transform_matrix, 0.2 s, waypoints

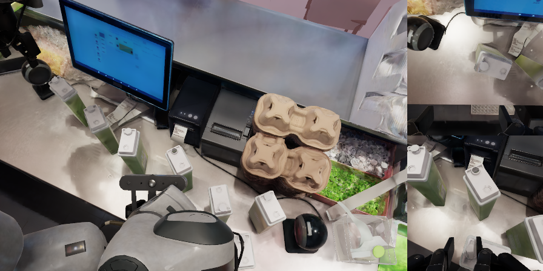R 216 181 228, 44 21 -87, 40 -92 -2, 34. L 385 693 305, -20 0 -98, 1 -100 0, 89. Camera 105 27 906, 41 18 -89, 41 -91 0
right matrix: 0.805 0.395 0.443 0.216 0.335 -0.918 0.210 0.181 0.490 -0.020 -0.871 0.228; gripper: 0.034
left matrix: 0.981 0.006 -0.196 0.385 0.005 -1.000 -0.002 0.693 -0.196 0.001 -0.981 0.305; gripper: 0.089

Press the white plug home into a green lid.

right matrix: 0.842 0.402 0.360 0.213 0.371 -0.915 0.156 0.173 0.392 0.003 -0.920 0.238; gripper: 0.030
left matrix: 0.980 0.006 -0.197 0.385 0.005 -1.000 -0.002 0.693 -0.197 0.001 -0.980 0.306
